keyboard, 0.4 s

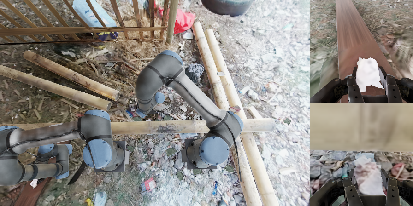R -38 1236 295, 2 68 -73, -100 0 -2, 56. L -818 1189 -116, -44 57 -70, -85 0 53, 44. Camera 1272, 0 93 36, 100 0 0

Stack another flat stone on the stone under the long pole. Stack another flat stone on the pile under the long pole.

R> f5 s28 x40 L> x41
